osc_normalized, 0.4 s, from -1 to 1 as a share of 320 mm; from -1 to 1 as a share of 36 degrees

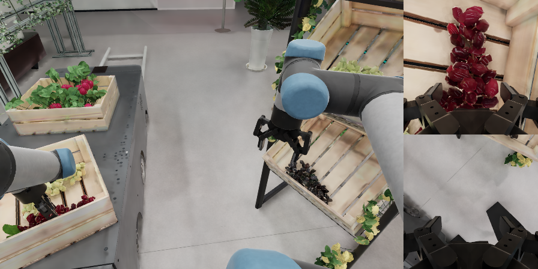R 337 -250 289, 0 2 -100, -68 -73 -2, 85. L 390 431 55, -10 -28 -95, -80 -55 25, 85. Camera -129 31 738, 79 -11 -61, -14 -99 0

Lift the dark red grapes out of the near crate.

[0.000, 0.000, 0.000, 0.000, 0.000, 0.000, -1.00, -0.001, -0.004, -0.013, 0.000, 0.000, 0.000, -1.00]
